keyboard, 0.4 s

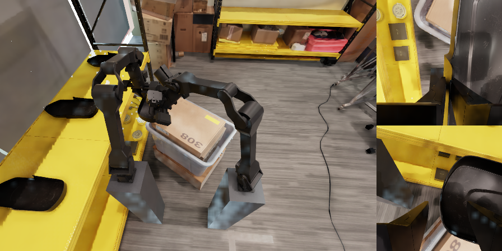R -141 574 513, -59 81 7, -10 -16 98, 43. L -225 611 658, 6 100 4, 99 -6 -13, 3. Camera 799, 1 79 61, 100 -1 0

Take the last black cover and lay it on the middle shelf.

R> f1 L> a70 f9 w1 i1 q12 x3
